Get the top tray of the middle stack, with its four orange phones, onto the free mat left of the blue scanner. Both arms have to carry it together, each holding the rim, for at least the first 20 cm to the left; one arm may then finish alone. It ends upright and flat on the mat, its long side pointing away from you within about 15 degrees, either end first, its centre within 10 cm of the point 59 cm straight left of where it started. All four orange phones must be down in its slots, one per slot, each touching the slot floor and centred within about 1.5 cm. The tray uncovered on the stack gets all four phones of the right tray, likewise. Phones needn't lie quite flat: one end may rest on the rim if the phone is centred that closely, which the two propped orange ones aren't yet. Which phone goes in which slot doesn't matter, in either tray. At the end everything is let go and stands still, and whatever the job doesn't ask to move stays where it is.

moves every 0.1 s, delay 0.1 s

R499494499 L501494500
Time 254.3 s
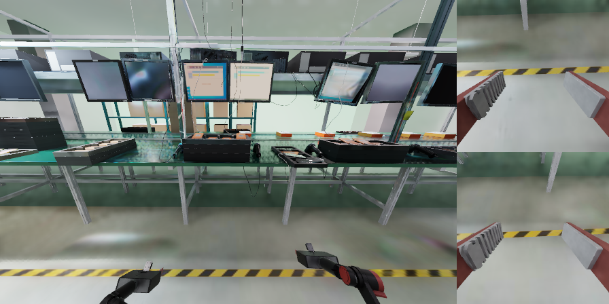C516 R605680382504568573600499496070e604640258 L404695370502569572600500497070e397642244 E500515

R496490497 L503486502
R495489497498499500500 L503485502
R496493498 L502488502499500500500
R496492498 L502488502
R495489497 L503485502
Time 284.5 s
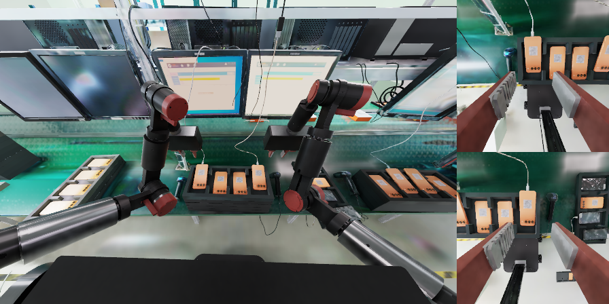C543 R552598348501595531600500496044e551589294 L458599350501596529600500497043e441591304 E500541

B518504500
B518503500
B519503500
B519503500
B519504500
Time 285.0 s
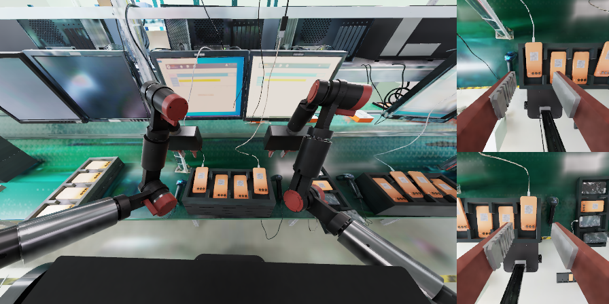C543 R551597348501595531600500496044e550588294 L457598350501596529600500497043e439590305 E500541

B518504500
B518504500
B518504500
B518504500
B518504500
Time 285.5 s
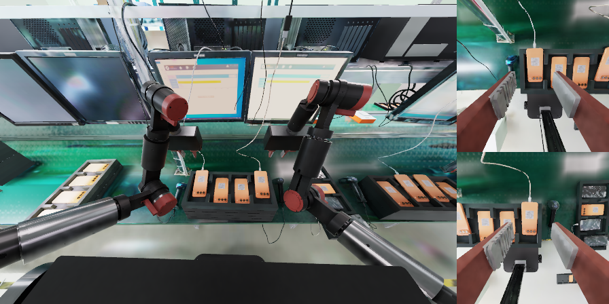C543 R552598346501595531600500496044e551589293 L458599349501596529600500496043e440590303 E500541

B518503500
B518503500
B518503500
B518504500
B518504500
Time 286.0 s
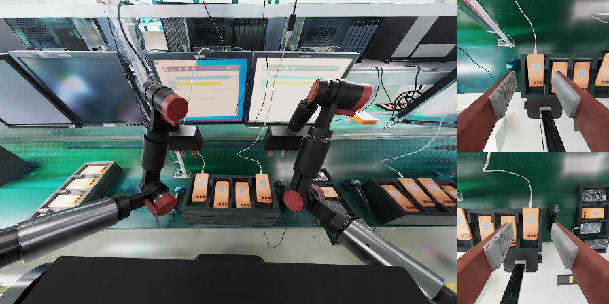C542 R552596352501595531600500498044e552586298 L458596353501596529600500498043e441588307 E500541

B518504500
B518504500
B518504501
B518504501
B518503500
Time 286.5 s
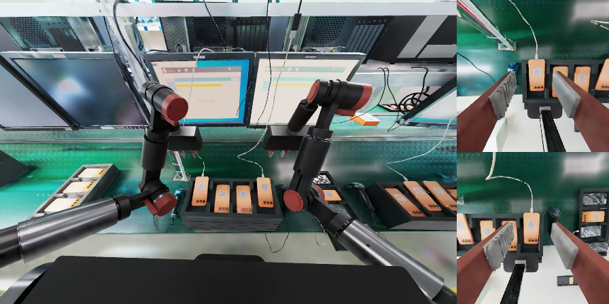C542 R549594350502595531600500496044e548585297 L455595353501596529600500496043e438587307 E500541

B513502500
B509502500
hold
hold
hold
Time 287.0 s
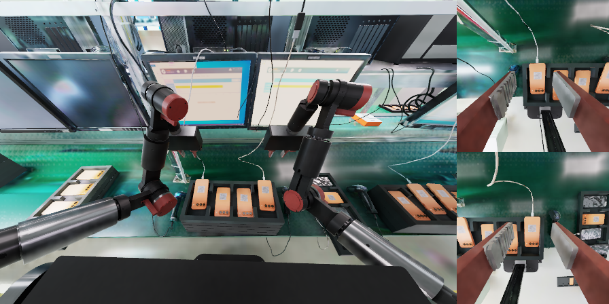C543 R550598347501595531600500496044e549589293 L457599349501596529600500497043e439591303 E500541

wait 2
R500505502 L501506502
R500511503 L501512503
R500513503 L501513504
R500514503 L501513504
R500513503 L501513503
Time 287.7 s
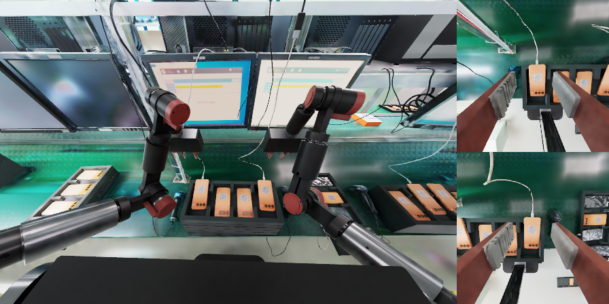C543 R548601348501595530600500497044e547590292 L455601351501595530600500496043e436592303 E500541

R500513503 L501513503
R499507502 L501507502
R500507502 L501508502
R500512503 L501512503e492506500
R500514503 L501513504e491507500
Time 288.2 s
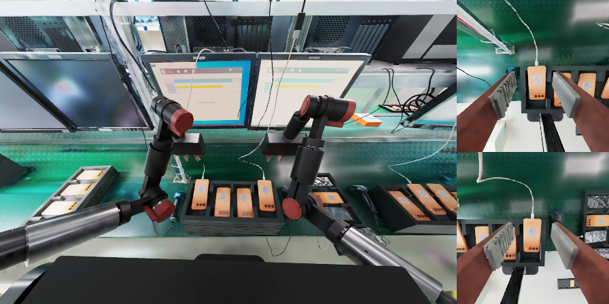C543 R548607350501595531600500497044e547594290 L455607352501595530600500497043e434596302 E500541

R500513503e507510499 L501513504
R500513503e508510499 L501513503
R501514504 L501513503
R500513504 L501513504
R499513503 L501513504
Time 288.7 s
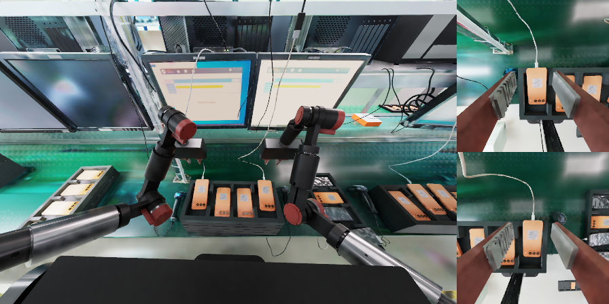C543 R548614352501595531600500497044e549599288 L456614354501595530600500496043e431600300 E500541

R500508501 L500508502
R500508502 L500508502
R500511503 L501511503
R500513503 L501513503
R500513504e506508498 L501513503
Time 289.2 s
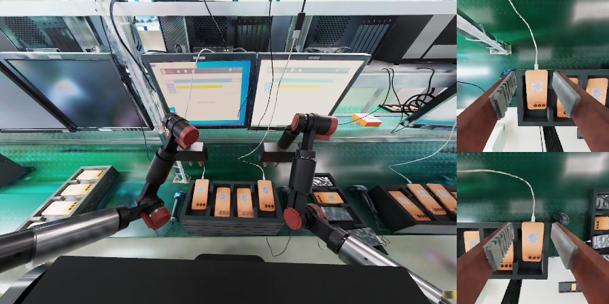C543 R547620353501595531600500497044e549602286 L456620356501595530600500497043e430603299 E500541

R500513503500501500500e507508499 L501513503
R501513503 L501513504
R500513503 L501513504
R500513503 L501513503
R500513504 L501514503
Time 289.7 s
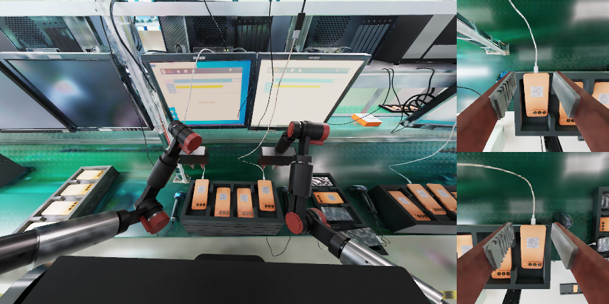C543 R547627355501595531600500496044e551606284 L457627358501595530600500497043e428607297 E500541

R500513504 L501513504
R500513503 L501513504
R500512503 L501512503
R500511503 L501511502
R500510502 L501510503
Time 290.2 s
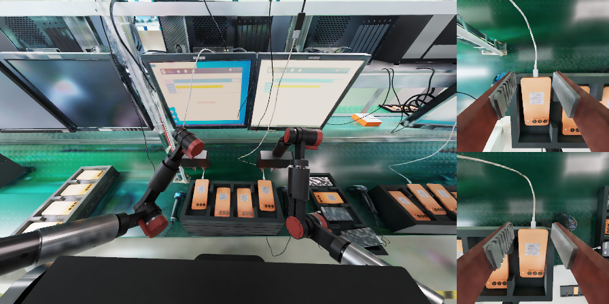C543 R547634357502595531600499496044e552609282 L458634360501595530600500496043e426610295 E500541

R500509502 L501509503
R500508502 L501508502
R500507502 L500507502499500500500
R500507502 L500506502
R500504501 L501504501
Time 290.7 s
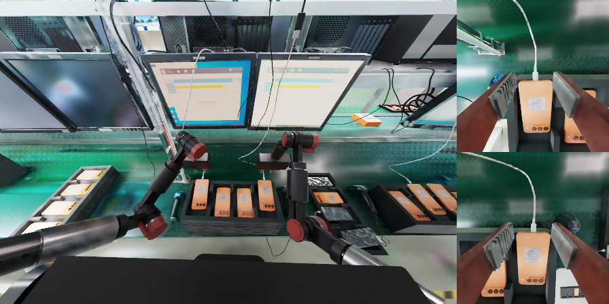C543 R547638358502595531600499496044e552610281 L458639361501596529600500497043e426611295 E500541

R500503501 L501504501
R500504501 L500504501
R500504501 L500504501
R500504501 L500504501
R500504501 L501504501
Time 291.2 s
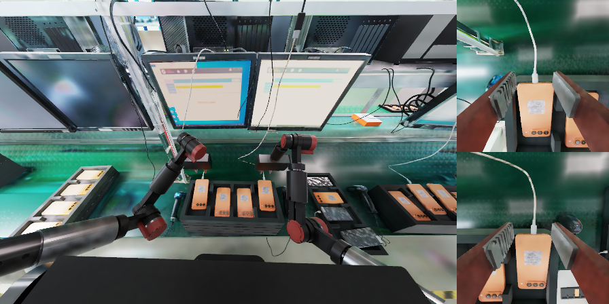C543 R547640359502595531600499496044e552611280 L458641362501596529600500497043e425612294 E500541

R500503501 L501504501
R500503501 L500503501
R500503501 L500503501
R500502500 L500503501
R500502500 L500503500
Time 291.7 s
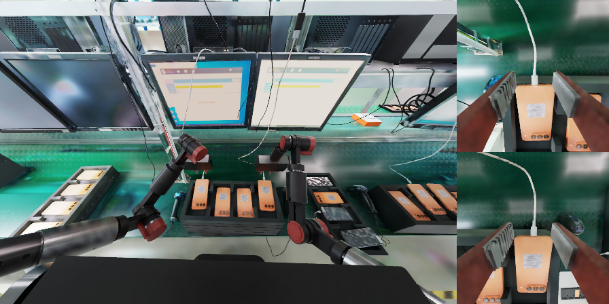C543 R547642359502595531600499496044e553612280 L458643362501596529600500497043e425612294 E500541

R500503501 L500503500
R500503501 L500503501
R500502501 L501502501
R500502501 L501502501
R500502500 L500502501
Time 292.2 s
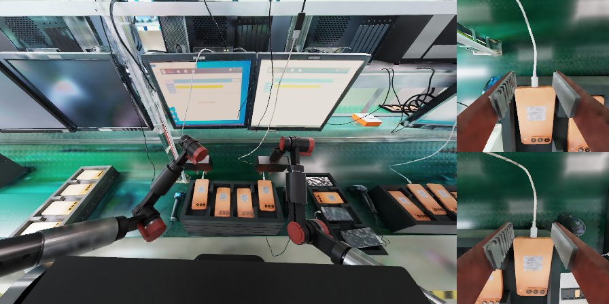C543 R547644360502595531600499496044e553612279 L459645363501596529600500497043e425613293 E500541

R500502500 L500502500
R500501501499501500500 L500502500
hold
hold
hold
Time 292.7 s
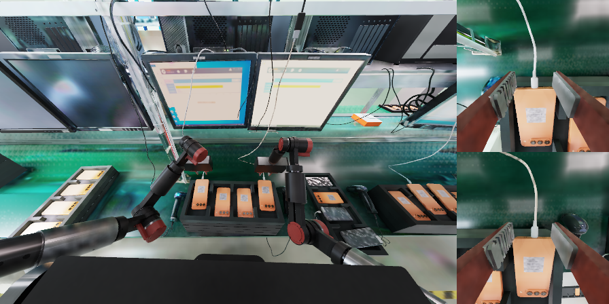C543 R547646359502596529600499496044e553612279 L459645363501596529600500497043e425613293 E500541

hold
R501506501 L501505500
R501512501 L500511500
R501511501 L500511500
R501511501 L500511500
R501512502 L500513500
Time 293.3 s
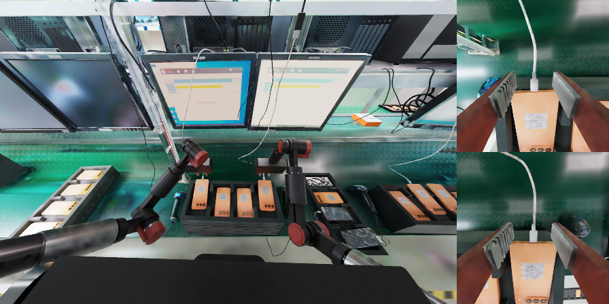C543 R548649360502595530600499496044e553613278 L459649363501596529600500496043e424614292 E500541

R501510501 L500510500
R500507498 L500507497
R500506495 L500506494
R500503493 L500503492
R499501491 L500501491
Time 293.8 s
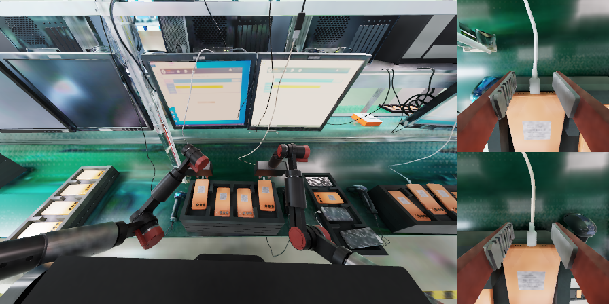C543 R548653359502595530600500495044e554616276 L459654361501596529600500496043e423617290 E500541

R498501490 L499500491
R497500490 L499500491
R497500490 L499501491
R498500490 L499501491
R498500491 L499500491
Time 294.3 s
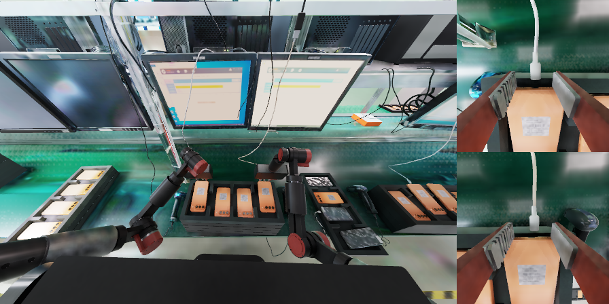C543 R548654355502595530600500495044e552618272 L458654357501596529600500497043e423620287 E500541

R498501491 L499500491
R498498493 L500498493
R499495496 L500496496
R500491498 L500491499
R500487500 L500487500
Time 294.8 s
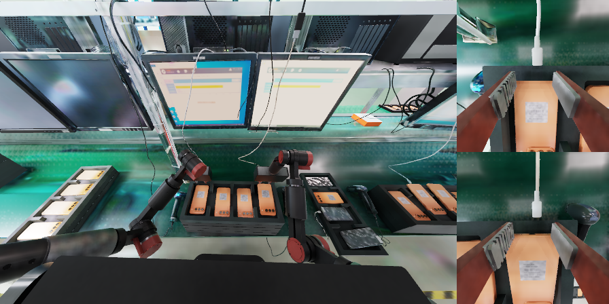C543 R547653351502596529600500495044e551618270 L458653353501596529600500497043e423621285 E500541

R500486500 L501486501500501500500
R500486500 L501486501
R500488500 L500488500
R505490498497500500500 L502491500500503500500
R509492495494500500500e508494515 L505493501500506500500
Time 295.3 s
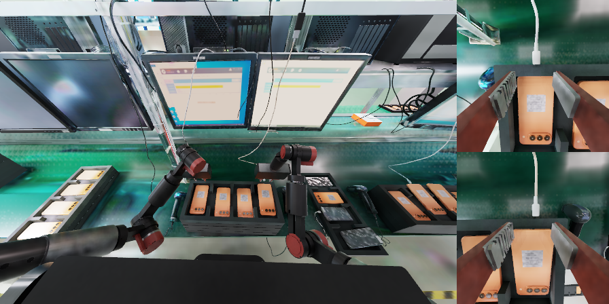C543 R547646350502596528600500495044e551616273 L458647353501596528600500495043e424619288 E500541

R509492495494500500500 L506494501500506499500
R510491495494500500500 L505494501501506499500
R507494496496500500500 L503496500501504500500
R508497496495500500494 L504499500500505500500
R511497494493500501494 L506499501500507500500
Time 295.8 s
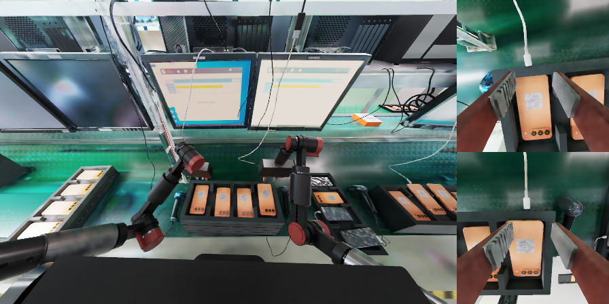C543 R551642347501598519600499496042e554613280 L461645353505596528599499485043e424617289 E500541

R512496494493500501500 L506499501500508500500
R512497493493500500500 L507499500500508500500
R511497494493500500500 L506500500500507500500
R509503496495500500500 L507500501500508499496
R507509497496500500500 L509499501500510499500
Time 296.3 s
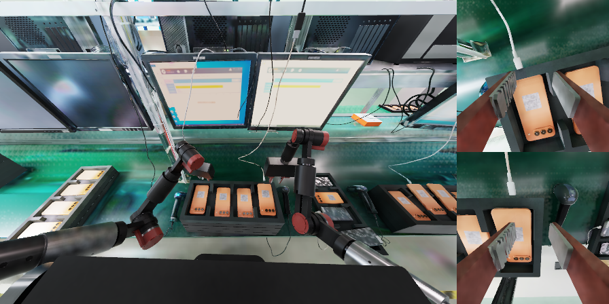C543 R557641344500600506600500496039e558610285 L464644353510596527596499471042e423617290 E500541

R506512496496500500500 L509499501501511500500
R505509497497500500500 L506499500501508500500
R502505499 L509499500500510500500
R500504500 L513499501500515500500
R500502500 L509499501500511499500
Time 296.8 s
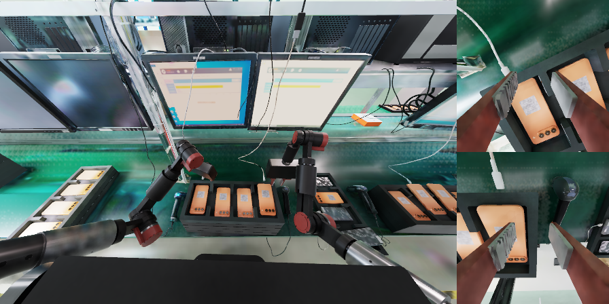C543 R559645343500600501600500496039e560611286 L470644353516596525587498451040e422615292 E500541

L509499501500511499500
L513499501501515500500
L509499501501510500500
L509499501500511499495
L512499501500516499495
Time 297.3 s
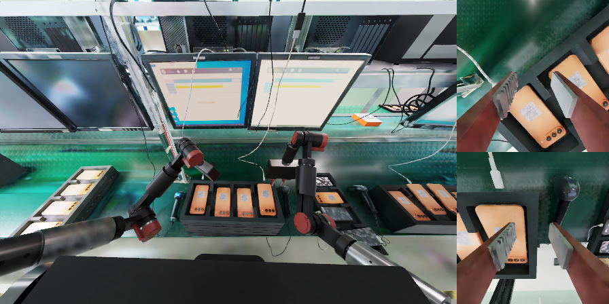C543 R559646343500600501600500496039e560611285 L475644354522595521574498432039e420613294 E500541

L509499501500510500500
L509499500500510500500
L513499500501515499500
L509499501501511499500
L509499501500511500500
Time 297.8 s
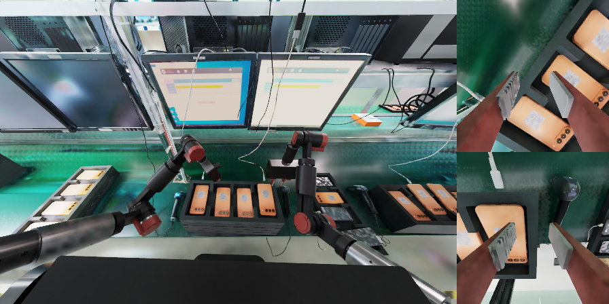C543 R559646343500600501600500496039e560611285 L481644354528595516555498416036e420610298 E500541

L513499501500515500500
L509498501500510500500
L509498501500510500495
L512499501501515499495
L509498500501511499500
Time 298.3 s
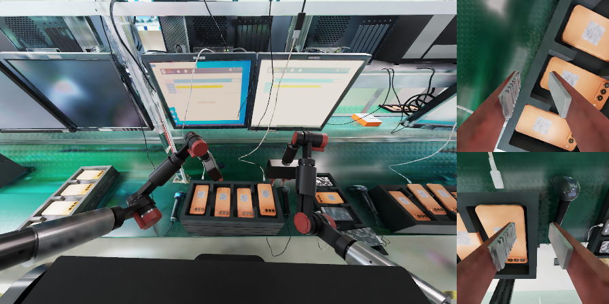C543 R559646343500600501600500496039e560611285 L486644354531595509534498406033e421605301 E500541

L508499500500509500500
L510499501500512500500
L510498501500511499500
L506499500500506499500
L505500500500506500500
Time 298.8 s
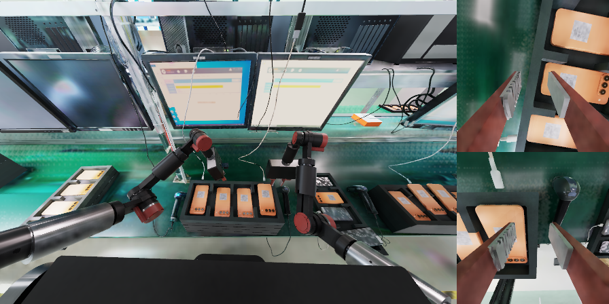C543 R559646343500600501600500496039e560611285 L491643354533594503514498401032e423600304 E500541

L507501500500508500500
L508500501501508500500
L506501501501507500500
L504500500500505499500
L502502500
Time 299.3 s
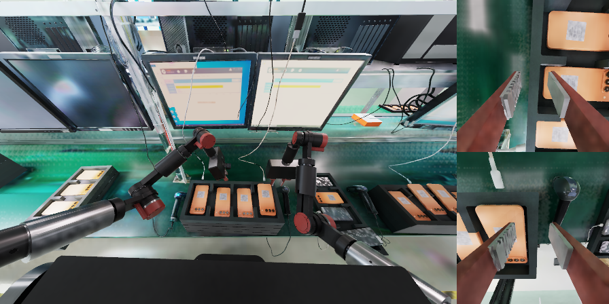C543 R559646343500600501600500496039e560611285 L494644354534594499501499400032e424597305 E500541

L501504500
L501504500
L501503500500501500500
L501503500
L501503500
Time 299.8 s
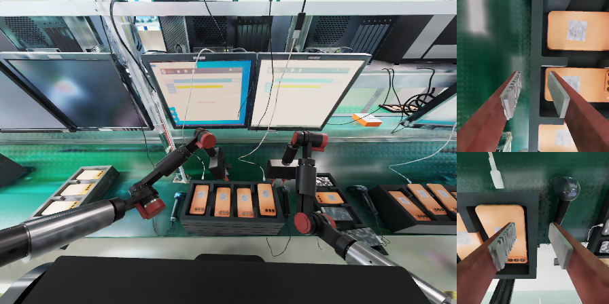C543 R559646343500600501600500496039e560611285 L495645355534594499499499400032e425597305 E500541

L500503500500501500500
L500503500
L501502500
L501502500
L500503500500501500500
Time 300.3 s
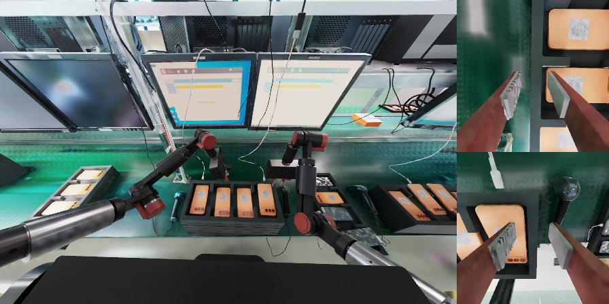C543 R559646343500600501600500496039e560611285 L495646355535594499499499400032e425597305 E500541

L500503500
L501503499
L501503500
hold
L500501500
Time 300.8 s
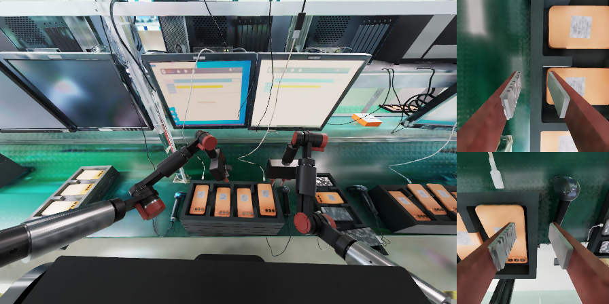C543 R559646343500600501600500496039e560611285 L496648355534594498498499400032e425597305 E500541

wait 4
R495500504503500500500
R491500508506500500500
R490500509507500500500
R489500509507500500500
R489500509506500500500
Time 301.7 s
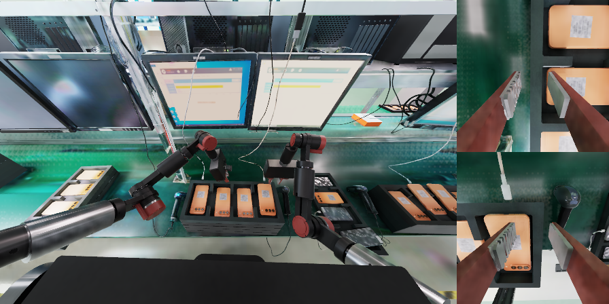C543 R557646346501600509600500495039e558612283 L496648355534594498498499400032e425597305 E500541

R492500507505500500500
R492500507505500500500
R490501509506500500500
R489501509507500500500
R489501509507500500500
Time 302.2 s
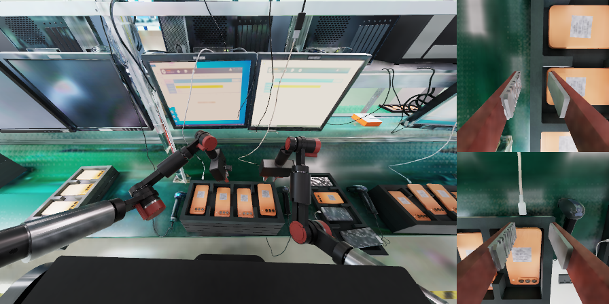C543 R552646351501598520600500495039e555614279 L496648355534594498498499400032e425597305 E500541

R490501508507500500500
R493506506505500500500
R495511504503500500500
R497508502
R498509499
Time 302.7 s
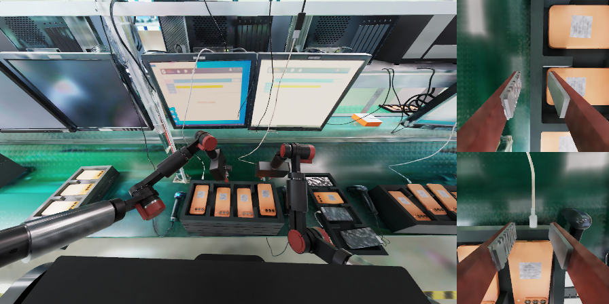C543 R548649355501595530600500495039e553616275 L496648355534594498498499400032e425597305 E500541

R499512499
R500510499
R500506497
R499504494
R498503493
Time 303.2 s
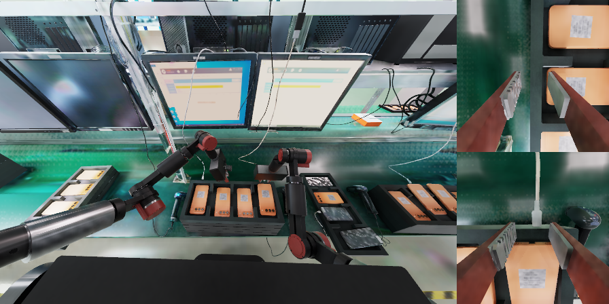C543 R547654353501596530600500495039e553618272 L496648355534594498498499400032e425597305 E500541

R498501494
R498500494
R498500493
R498501493
R499501493
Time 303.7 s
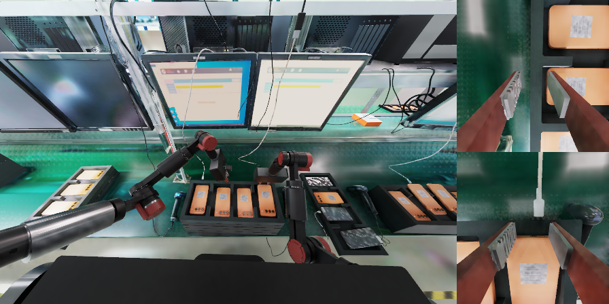C543 R546654351501595530600500495039e552620269 L496648355534594498498499400032e425597305 E500541

R499500496
hold
R500494500
R500488500
R502487499
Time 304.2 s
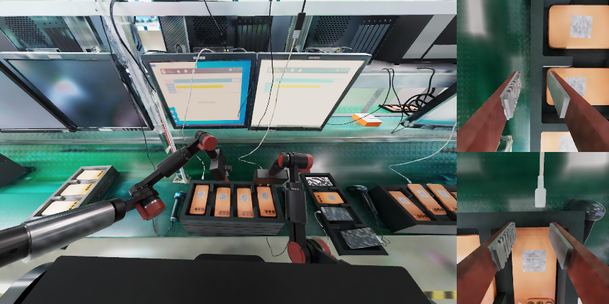C543 R546654348501596529600500495039e551620268 L496648355534594498498499400032e425597305 E500541

R504487499498500500500
R504487499
R503488499498500500500
R506494497496500500500
R510498496494500500500
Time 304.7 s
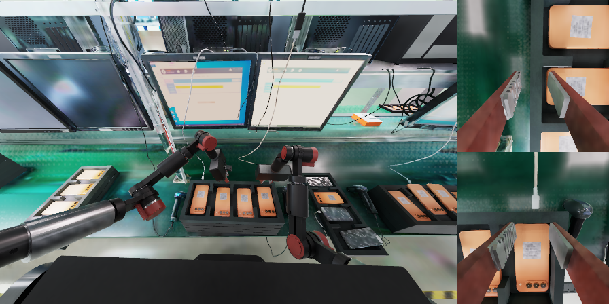C543 R547647347501597526600500495039e552617273 L496648355534594498498499400032e425597305 E500541

R510499495494500500500
R509499496495500500500
R509499496495500500500
R508499497495500500500
R506499498497500500500
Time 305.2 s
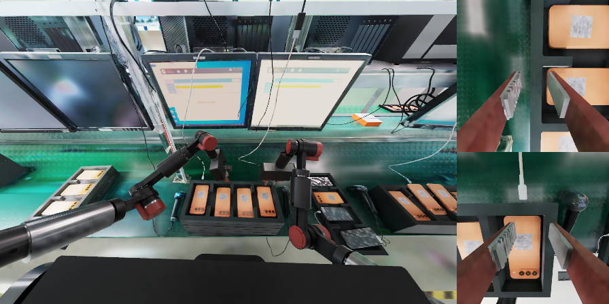C543 R552647345501599516600500495039e554615277 L496648355534594498498499400032e425597305 E500541

R505500498497500500500
R505500497497500500500
R505500497497500500500
R505500498
R504499498498500500500
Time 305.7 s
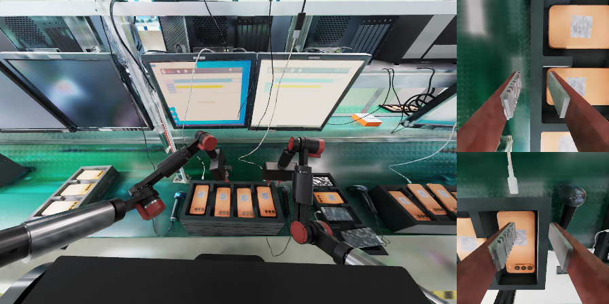C543 R555647343501599510600500495039e556614280 L496648355534594498498499400032e425597305 E500541

R504499498497500500500
R504500499
R503500499498500500500
R503500498
R503499499498500500500
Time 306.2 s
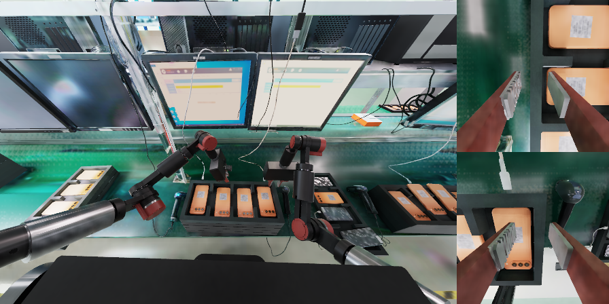C543 R557647343501600506600500495039e557613282 L496648355534594498498499400032e425597305 E500541

R503500498
R504500498498500500500
R503500498e506499505
R502499499498500500500
R503500499
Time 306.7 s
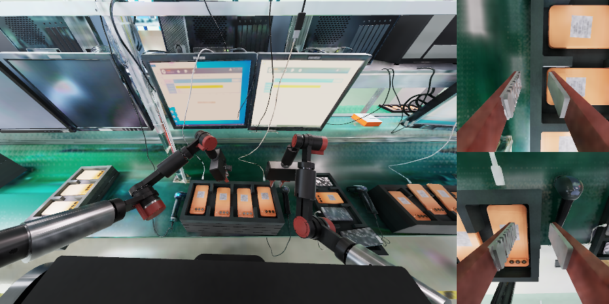C543 R558647342500600502600500495039e559613283 L496648355534594498498499400032e425597305 E500541

R503500499498500500500
R502500499
hold
hold
hold
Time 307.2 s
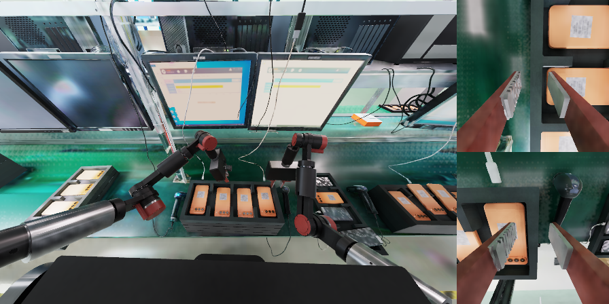C543 R559647341500600500600500495039e560612284 L496648355534594498498499400032e425598305 E500541

R500504500 L500505500
R500509500 L500509500500501500500
R500510500 L500510499
R500509500 L500509500
R500508500 L500508500
R500507500 L500506500
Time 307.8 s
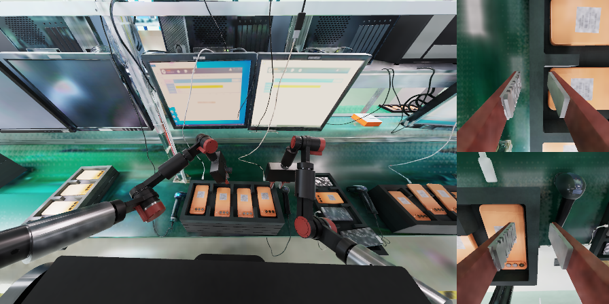C543 R559651342500600500600500496039e560613283 L496653355535594498497499400032e425599304 E500541

R500505500 L500504500
R500505500 L500505500
R500505500 L500505499
R500505500 L500505499
R500504500 L500505500
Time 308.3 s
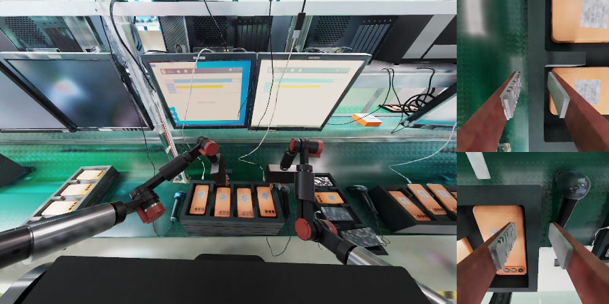C543 R559654342500600500600500496039e560615282 L496656354535594498497499400032e425600303 E500541

R500504500 L501503500
R500504500 L500503500
R500503500 L500503500
R500503500 L500503500
R500503500 L500503500
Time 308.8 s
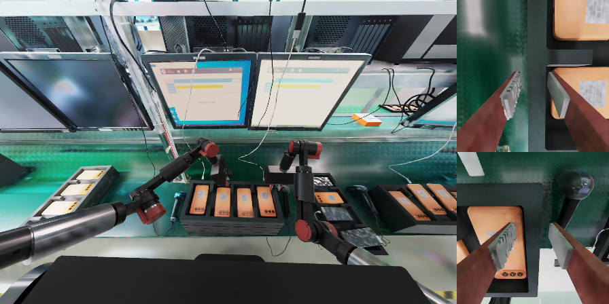C543 R559656342500600500600500496039e560615281 L496658354535594498497499400032e425601303 E500541

R500502500 L500502500
R500502500500500500493 L500502500500501500493
R500503500500500500493 L500503500500501500493
R500503500 L500503500
R500503500 L500503500
